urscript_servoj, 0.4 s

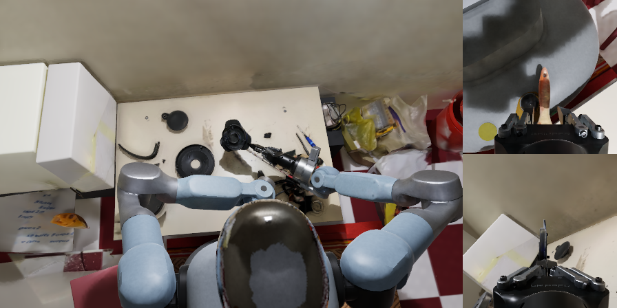R joints -10 38 -75 87 112 24 -32, 464 -45 171, 56 82 -14, 46 -44 -77, 2. L joints 3 -75 76 -98 27 -32 82, 158 11 41, -28 19 -94, 56 83 0, 38. Camera 23 41 1329, 33 -1 -94, -8 -100 -2
servoj([-0.1830, 0.6719, -1.3150, 1.5222, 1.9634, 0.4102, -0.5514]) # right
rq_move(249) # right
servoj([0.0580, -1.3168, 1.3285, -1.7122, 0.4712, -0.5565, 1.4371]) # left
rq_move(160) # left

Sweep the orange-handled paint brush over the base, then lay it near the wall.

rq_move(255) # right
servoj([0.0316, -1.3350, 1.4299, -1.6851, 0.5096, -0.5251, 1.3267]) # left
rq_move(162) # left
